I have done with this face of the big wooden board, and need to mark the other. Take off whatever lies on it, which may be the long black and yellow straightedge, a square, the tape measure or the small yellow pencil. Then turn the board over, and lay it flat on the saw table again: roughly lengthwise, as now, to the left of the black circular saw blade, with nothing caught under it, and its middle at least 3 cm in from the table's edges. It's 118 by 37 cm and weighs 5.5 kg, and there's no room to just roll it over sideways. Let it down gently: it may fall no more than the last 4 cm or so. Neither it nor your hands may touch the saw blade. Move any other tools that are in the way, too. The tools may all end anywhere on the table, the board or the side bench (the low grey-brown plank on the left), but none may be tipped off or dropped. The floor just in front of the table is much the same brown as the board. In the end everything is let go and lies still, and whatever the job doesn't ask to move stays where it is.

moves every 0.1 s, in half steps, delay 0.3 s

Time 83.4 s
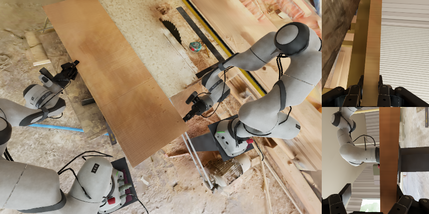C572 R562717294422490438496599488076e655613355 L410727383550506586498400509025e393631253

R500500500500500500500 L500500500
R494510494 L494514498
R492510498 L492520498
R492512504 L490524499
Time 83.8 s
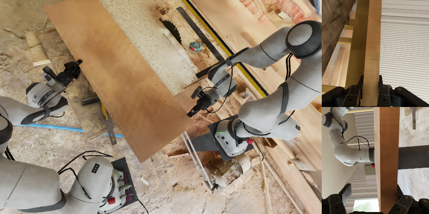C572 R568717299423499437505600493076e655602348 L414727384552507585498400510025e393630254

R495512511 L487524500
R494512513 L485528500
R494510513 L485536500
R494510513 L485532500
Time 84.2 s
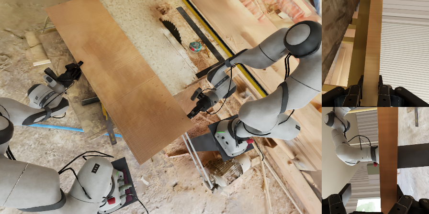C572 R567716297423497436504599490076e655604349 L414730383552507585496401510025e393632254

R494508513 L485528500500500506490
R494508513 L485522500500500506490
R496508513 L485520500500498508490
R496508513 L485520500498498508490
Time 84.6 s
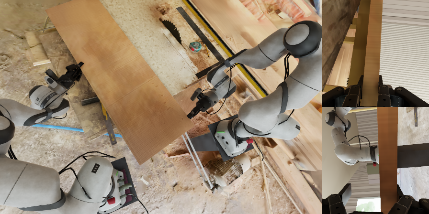C572 R567717297423497436504599491076e655604349 L414732383553505585495401509025e392635254

R496508513 L485520500498498508490
R496508513 L485520500498498508490
R496508513 L485520500498498506490
R496508513 L486520498498498506490
